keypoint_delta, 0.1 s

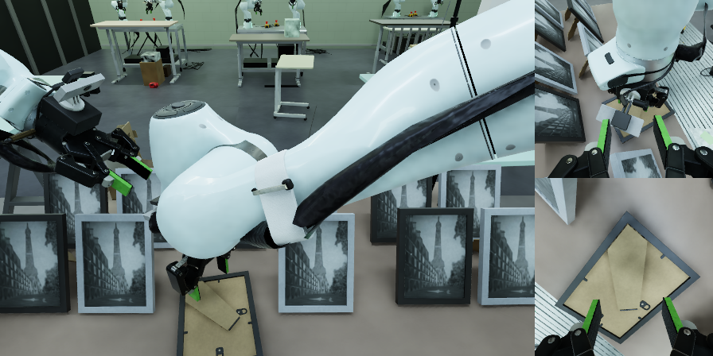R -109 481 383, 0 100 2, 60 -2 80, 72. L -225 286 438, 80 55 -25, -26 -5 -96, 53. Camera 565, 0 54 84, 100 0 0

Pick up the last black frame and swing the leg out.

R495500501498499494506501499 L497501494502501506501496497
